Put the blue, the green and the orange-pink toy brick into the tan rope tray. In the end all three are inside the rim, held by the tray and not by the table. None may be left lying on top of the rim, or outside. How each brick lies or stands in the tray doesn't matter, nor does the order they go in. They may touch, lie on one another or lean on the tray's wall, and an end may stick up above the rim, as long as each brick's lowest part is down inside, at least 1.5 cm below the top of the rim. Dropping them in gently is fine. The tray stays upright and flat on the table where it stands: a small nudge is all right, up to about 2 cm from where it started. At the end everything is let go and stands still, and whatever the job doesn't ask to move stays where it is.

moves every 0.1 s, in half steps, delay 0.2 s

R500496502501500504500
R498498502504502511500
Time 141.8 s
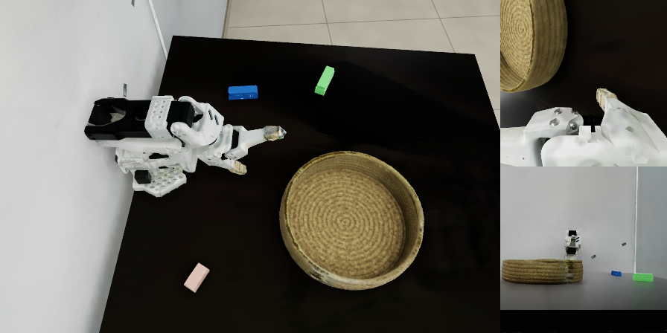C563 R502630313554584493416554502112

R508490509507502515486
R512486520511502518486
R520486535515502518476
R528488546517502515484
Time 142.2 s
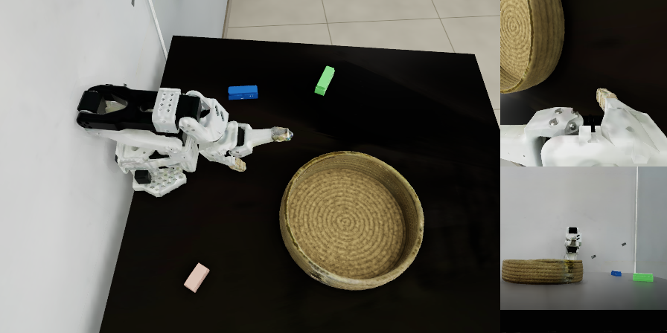C563 R502630314546589495411546504108

R534490553517504513477
R536492557514506510485
R536494557514506508478
R536494557511508506485
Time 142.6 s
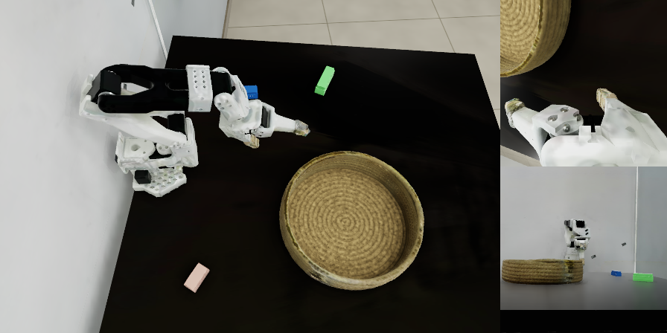C563 R508627325534594506406533512077

R536498557511508504478
R536498557511508502485
R536498557511508502490
R536498557511510502500
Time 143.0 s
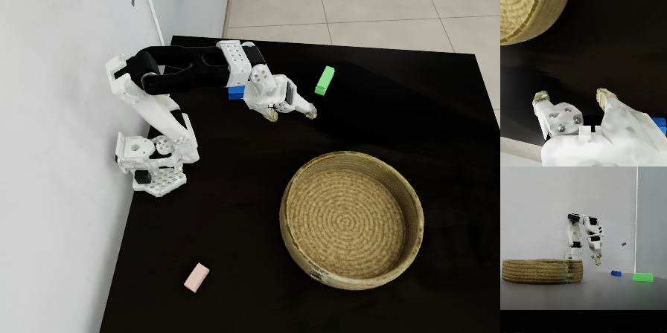C563 R516626337530595512406527519052

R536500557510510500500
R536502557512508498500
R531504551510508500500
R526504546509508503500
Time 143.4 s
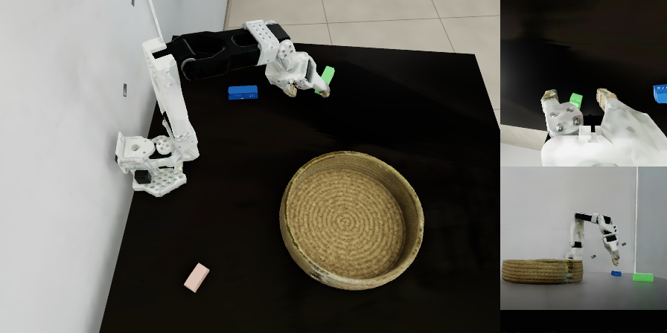C563 R525625349532593518408527528045

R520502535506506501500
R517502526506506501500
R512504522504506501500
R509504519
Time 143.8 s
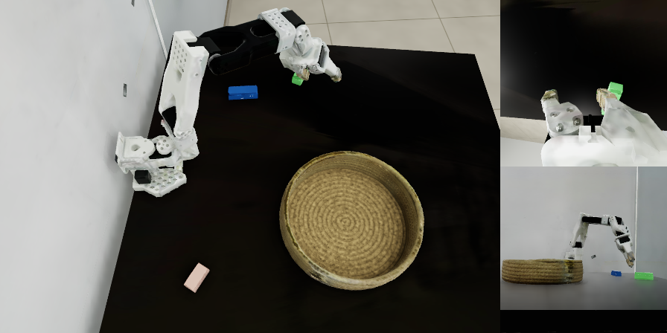C563 R531626358534592522409525534045

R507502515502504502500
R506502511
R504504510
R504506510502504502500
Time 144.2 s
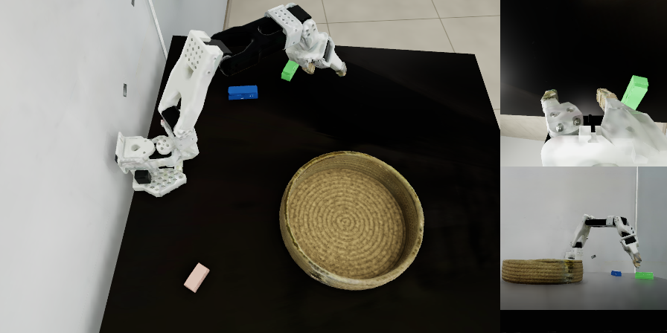C563 R534626362534591523410524536045

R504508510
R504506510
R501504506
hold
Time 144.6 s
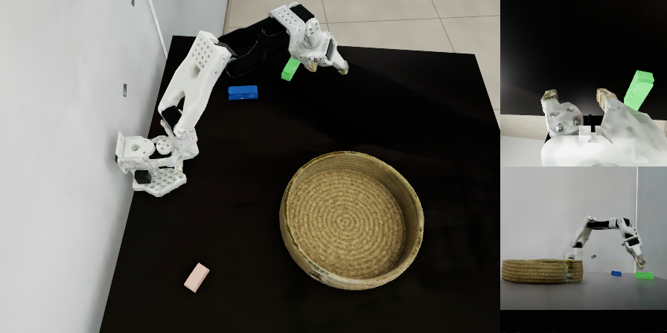C563 R535628364534591524411524538045

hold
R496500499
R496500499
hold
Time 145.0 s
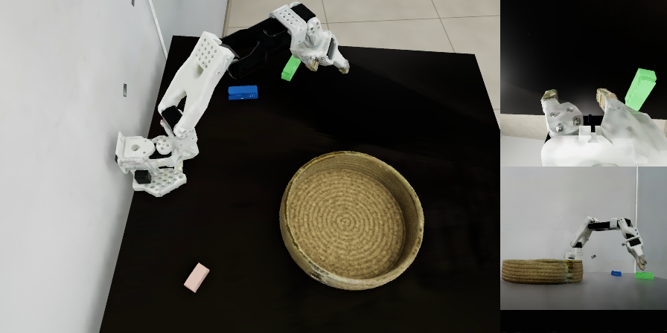C563 R536628365534591524411524538045

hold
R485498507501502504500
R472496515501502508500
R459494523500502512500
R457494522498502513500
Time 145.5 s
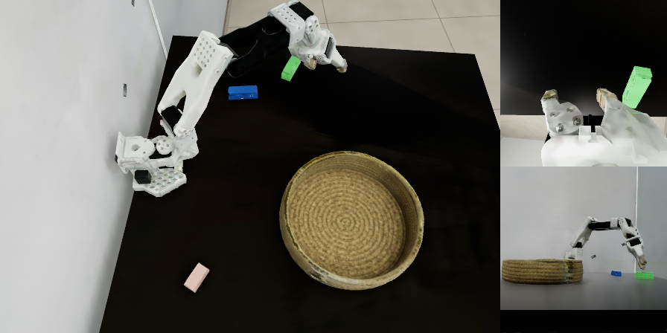C563 R535628365534591524411523539045

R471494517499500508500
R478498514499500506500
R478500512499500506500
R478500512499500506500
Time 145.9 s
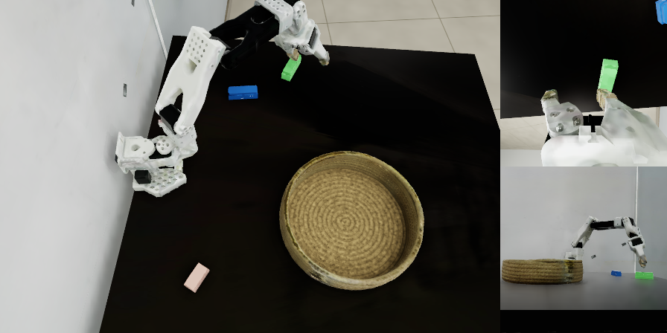C563 R526627370525594523409515540045

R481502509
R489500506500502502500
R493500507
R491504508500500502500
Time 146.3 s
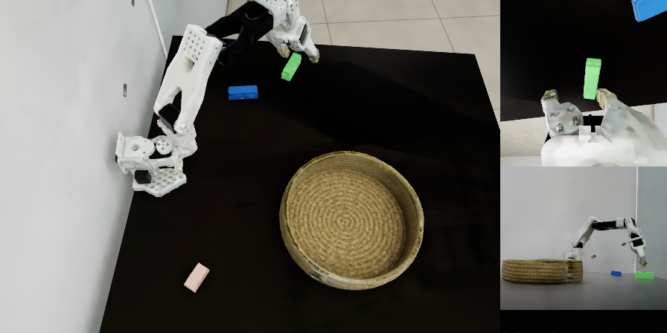C563 R522627372522595522409512540045

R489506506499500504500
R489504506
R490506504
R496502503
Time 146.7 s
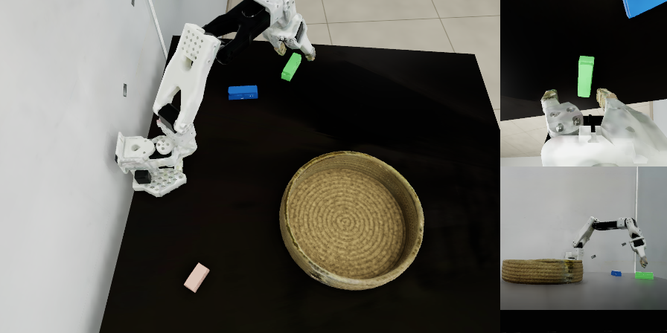C563 R520627374521595522409510540045

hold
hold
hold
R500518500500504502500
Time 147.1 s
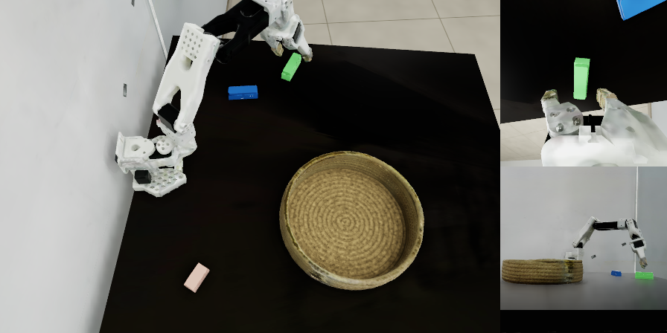C563 R519628374520596522409510540045

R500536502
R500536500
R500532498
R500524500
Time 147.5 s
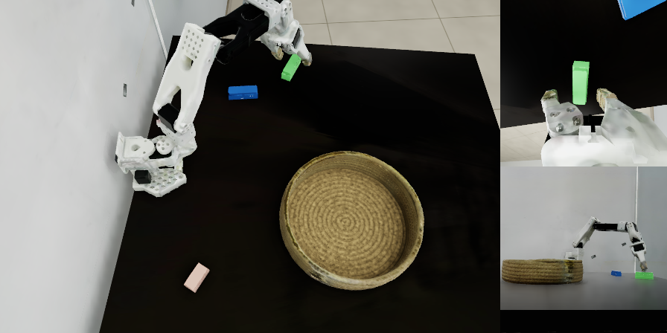C563 R520632374520596522410509542045

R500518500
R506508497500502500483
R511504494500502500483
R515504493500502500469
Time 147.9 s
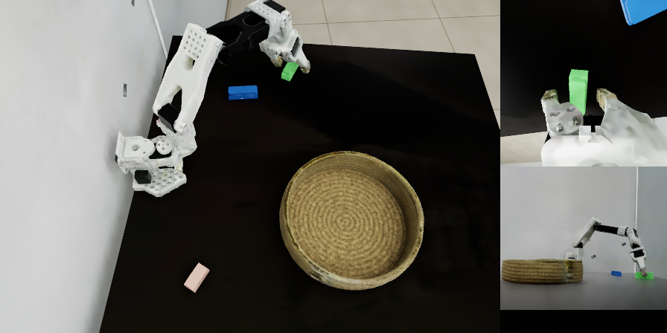C563 R520636374520596522410509542043

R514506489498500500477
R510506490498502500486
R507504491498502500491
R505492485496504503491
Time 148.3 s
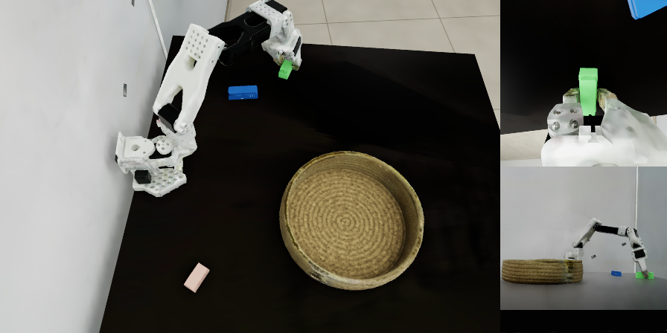C563 R521636375521595523410510543018

R506478479498506502491
R509472470498512502490
R510470466500514502490
R511472457500518502490
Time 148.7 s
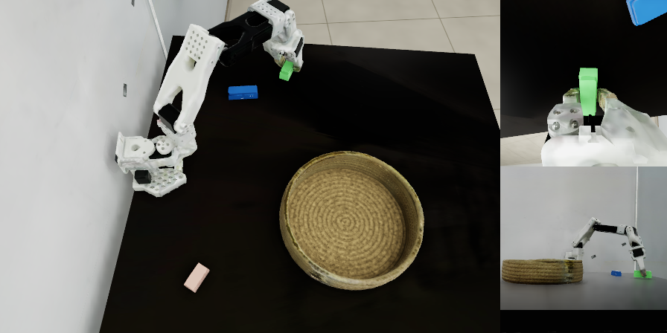C563 R521635373520596521411509544018

R512470451500520502490
R510478462500514502490
R506490477500510500490
R503492483500508500490
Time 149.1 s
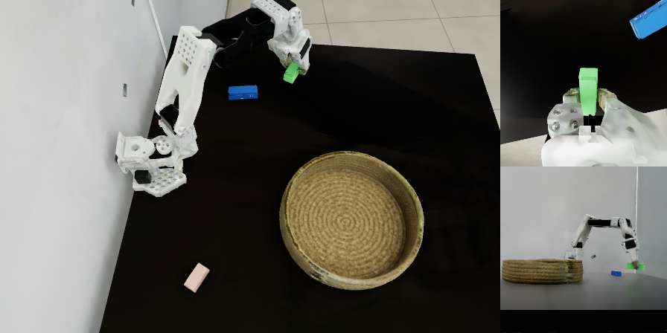C563 R523628364521596518416509553018

R505492481500508500490
R507492483500508500490
R506494487
R503496491
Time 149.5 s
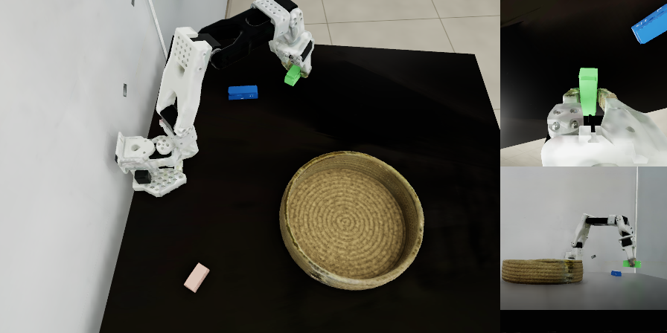C563 R523627362522596518418508556018

R503496493
R503498495
R503500495
R505498493
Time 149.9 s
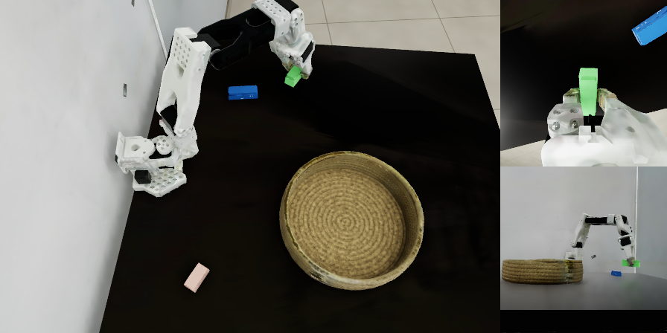C563 R523626361522596517419508558018

R503498493
R505498495
R505498495
R503498493
R503500493
R503500495
R505498495
R505498495
R503500493
R506498477498508502490
R510496462498514502490
R511490447500520500490
R510486439500524500490
R513482435500526500490
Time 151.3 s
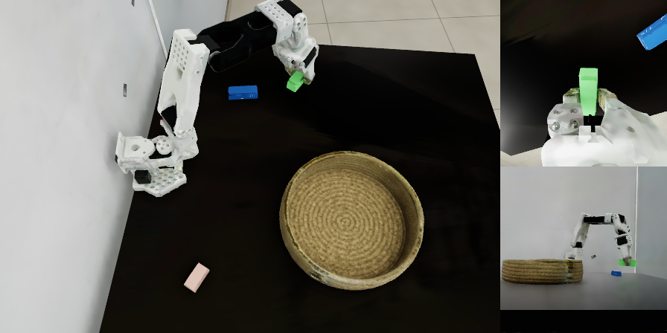C563 R524626356521597515422508563018

R513480433498526502490
R511478433498526502490
R511476435498526500490
R511476433498526500490
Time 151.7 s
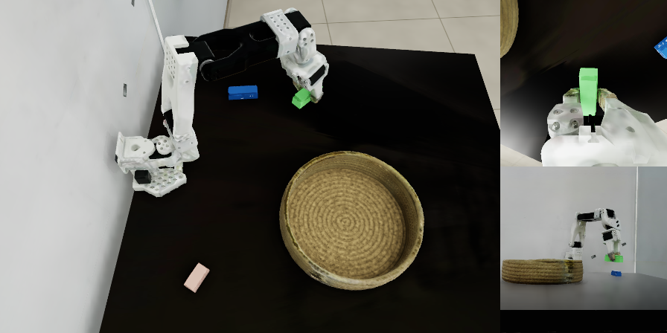C563 R527622343523597510435507576018

R511478433498526500490
R513478433498526500490
R513478433498524500490
R513484433498524500490
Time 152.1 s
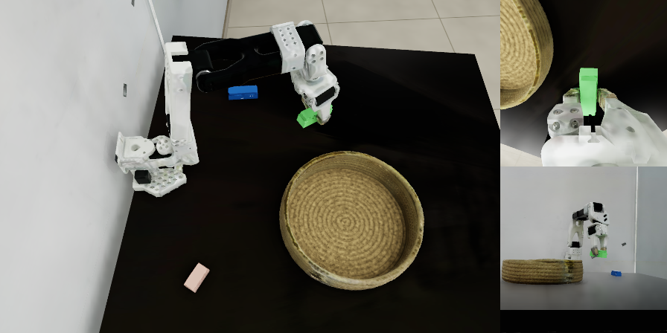C563 R528619329521598505451506587018

R510492431498526502490
R510500431498526502490
R510506431498524502490
R509518435500524502490
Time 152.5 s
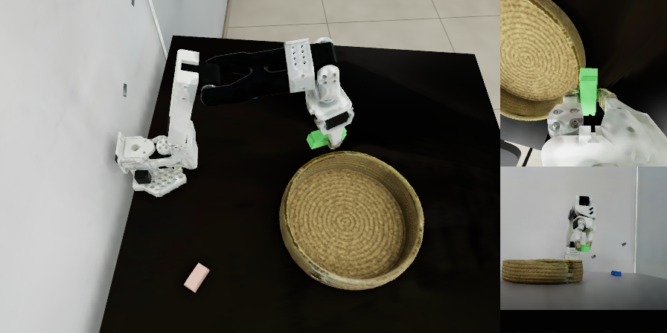C563 R531616316521598500468507595018

R509526437500524502490
R507536448500520502490
R507536460500516498490
R503526473500512500490
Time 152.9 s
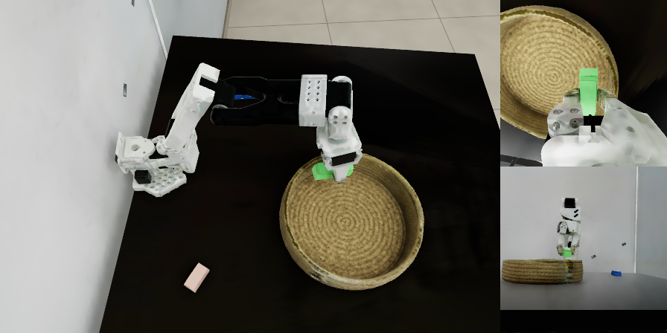C563 R532620304517598497484506599018

R500526480500510502490
R501524482500510500490
R499522484500510500490
R500518486500508500490
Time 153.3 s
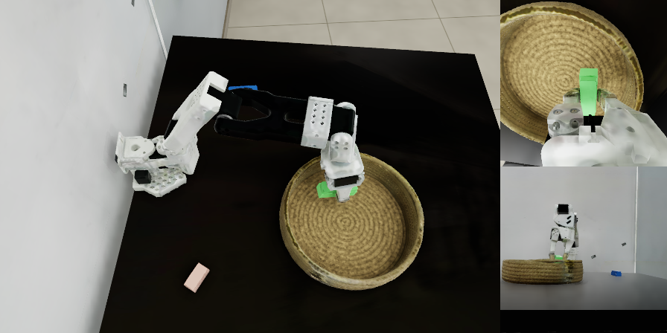C563 R534626299518598496491506599018

R500510488
R500510490
R500514490500506500490
R498516488500506500490
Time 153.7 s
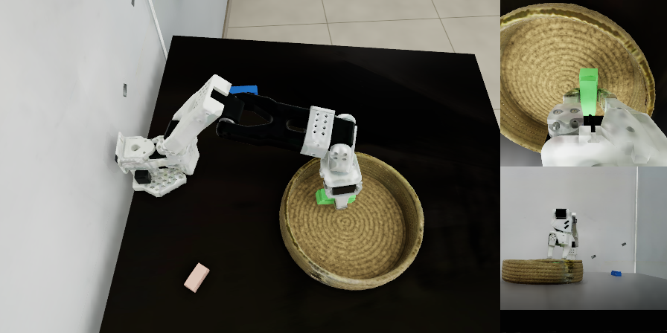C563 R534629298517598496494506600018

R498514488500506500490
R498508490
R499502492
R499500494
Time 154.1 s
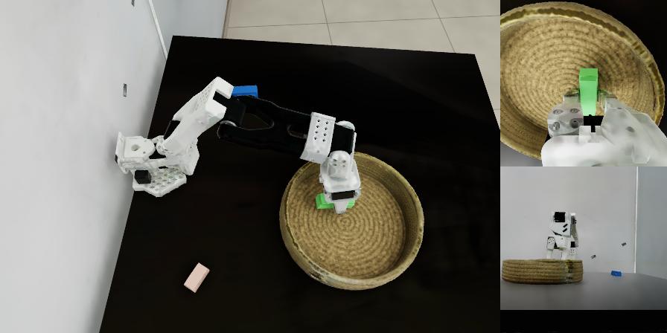C563 R534631297517598495496505600018

R499500494
R499502494
R499502494
R501500494
R501500494
R499500494
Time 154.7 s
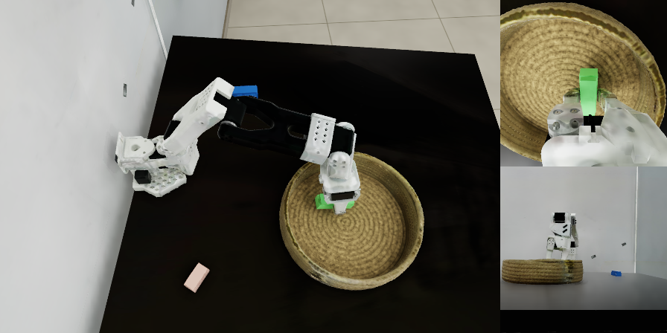C563 R534632297517598496496505600018

R499500494
R499500494
R499500492
R499500492
R499500494500504500525
R499500494500504500525
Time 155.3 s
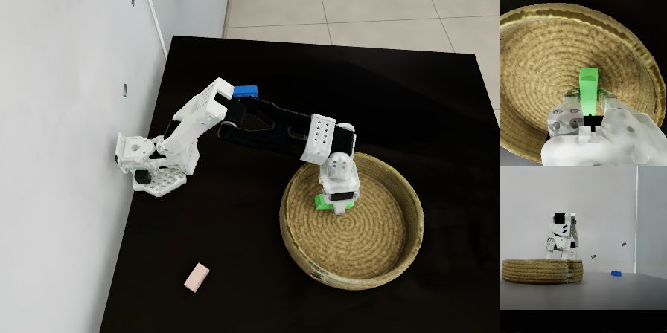C563 R534632297516599496496505600018

R499500494500502500519
R499500494500502500505
R499500494
R497502494
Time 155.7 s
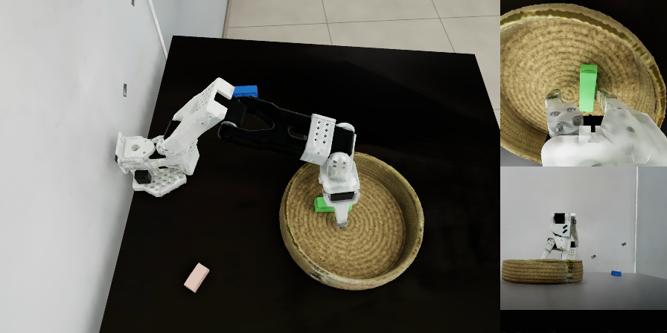C563 R534632297516599496496505600042

R499502494
R497484494
R497466496
R491452508
R487444519502502500500
R479450532503500504500
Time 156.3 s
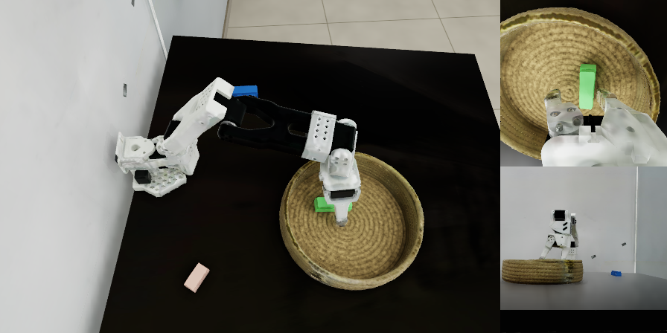C563 R533629297515599496497505600042

R477458545
R472468550502498502500
R467478553503498506500
R465486555503496504500
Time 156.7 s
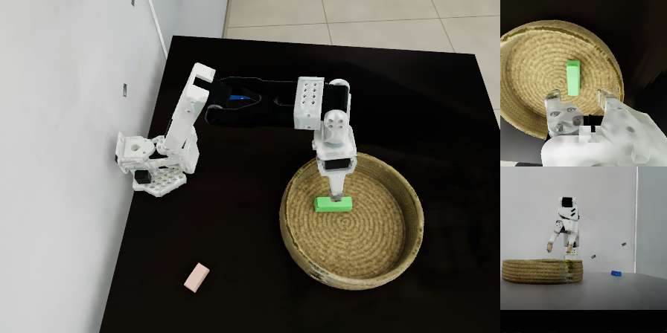C563 R529618304516599497498503600042

R463490555503496504500
R465494555503498506500
R467496555503498504500
R465502557503498504500
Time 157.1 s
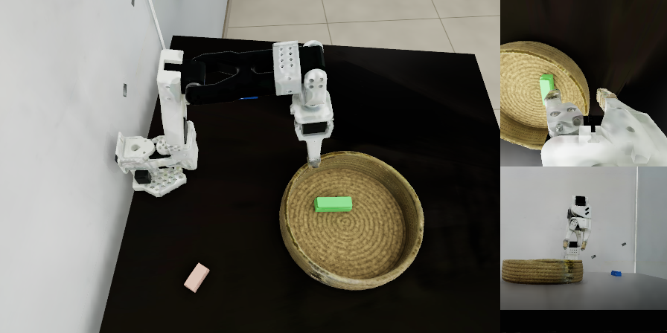C563 R522615316512599500496500600042

R465504555503498504500
R467506555503498504500
R467508555501498504500
R467512556501498504500
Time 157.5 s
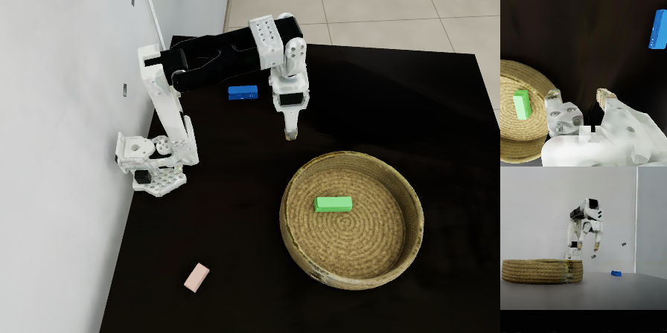C563 R515616327508600502495499600042

R469514556
R469516554500500502500
R469516552501500504500
R470520550
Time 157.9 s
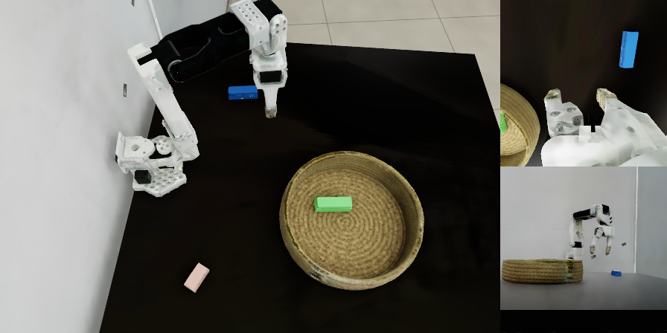C563 R507618341504600503495498600042

R475522545499498504500
R483518529
R486516525
R488514524500502500500
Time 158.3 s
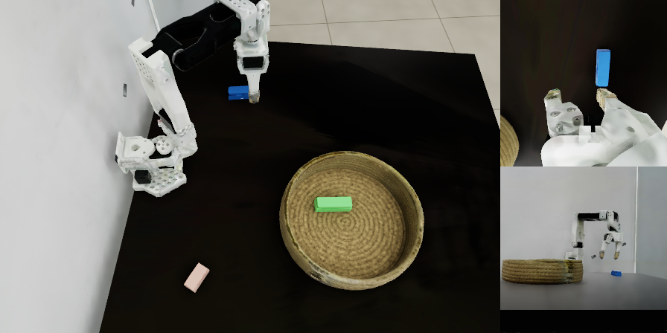C563 R500623350501600501495499600042

R489514520
R493510516
R496506511
R497508509
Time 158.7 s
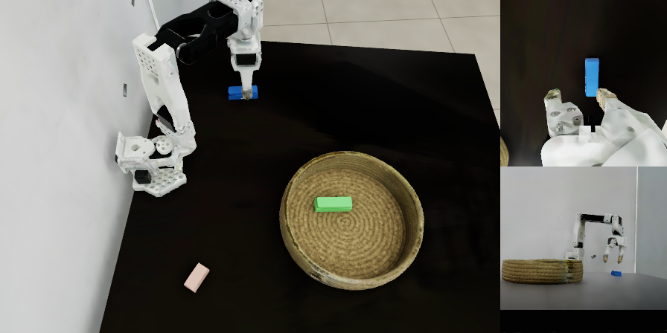C563 R498625354500600501496500600042

R496510511500500500500
R494510511
R496510511
R498508511
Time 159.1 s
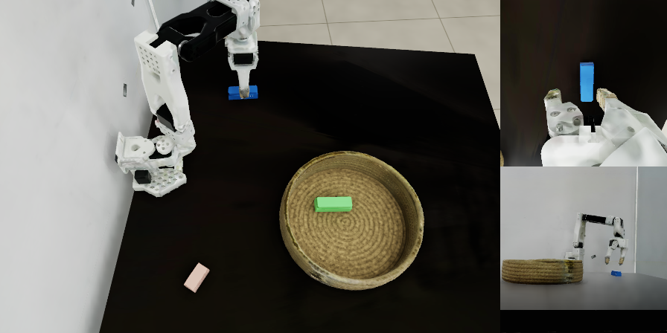C563 R496627356500600500496500600042

R499504504
hold
hold
hold
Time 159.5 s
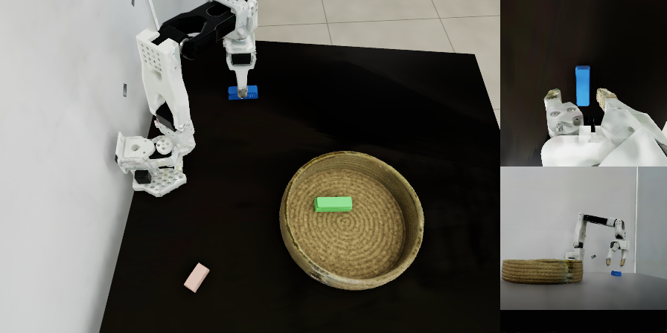C563 R496629357500600500496500600042

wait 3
R500516502498500500500
R500528502
R498532498
R498530498
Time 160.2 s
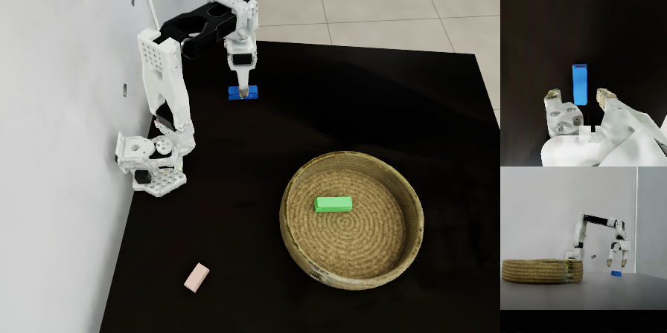C563 R496629358501600501496499600042

R498524498
R498516498
R499508494498498500487
R498504488498498500487
